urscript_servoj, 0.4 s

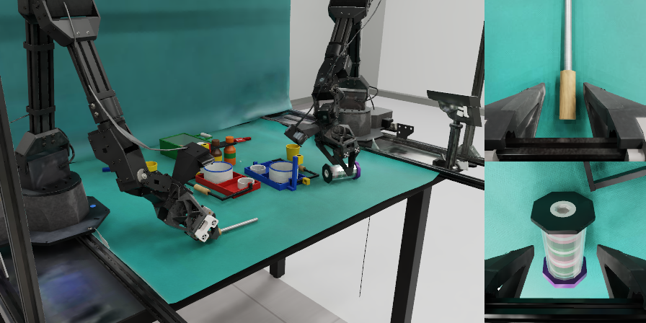R joints 27 16 25 14 62 40, -186 -203 39, -10 -28 -95, 93 -36 1, 61. L joints -69 11 57 -92 -42 33, -210 240 21, 0 -72 -70, -100 2 -2, 36. Camera -876 703 463, 72 -60 -35, -64 -77 0
servoj([0.4641, 0.2722, 0.4444, 0.2525, 1.0783, 0.6978]) # right
rq_move(18) # right
servoj([-1.2055, 0.1855, 1.0030, -1.6031, -0.7354, 0.5724]) # left
rq_move(116) # left

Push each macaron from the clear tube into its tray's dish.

servoj([0.4649, 0.2935, 0.4587, 0.2594, 1.0336, 0.6757]) # right
rq_move(13) # right
servoj([-1.2099, 0.2204, 1.0097, -1.5280, -0.7386, 0.4800]) # left
rq_move(115) # left
